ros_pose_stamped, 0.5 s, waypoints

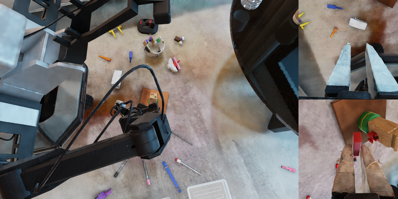R 268 -63 118, 16 45 -88, 40 78 48, 9. L 225 282 421, 5 -20 -98, 18 -96 21, 23. Camera 298 -308 987, 0 33 -94, 100 0 0
right_pose: {position: {x: 0.2675, y: -0.0632, z: 0.1183}, orientation: {x: 0.217, y: 0.944, z: 0.246, w: 0.027}}
right_gripper: {position: 0.0085}
left_pose: {position: {x: 0.2254, y: 0.2822, z: 0.4212}, orientation: {x: 0.990, y: 0.091, z: 0.018, w: 0.102}}
left_gripper: {position: 0.0229}

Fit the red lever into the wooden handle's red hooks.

right_pose: {position: {x: 0.2244, y: 0.0383, z: 0.2020}, orientation: {x: 0.128, y: 0.851, z: 0.500, w: -0.097}}
right_gripper: {position: 0.0000}
left_pose: {position: {x: 0.2804, y: 0.1774, z: 0.3297}, orientation: {x: 0.942, y: 0.104, z: -0.289, w: 0.133}}
left_gripper: {position: 0.0216}
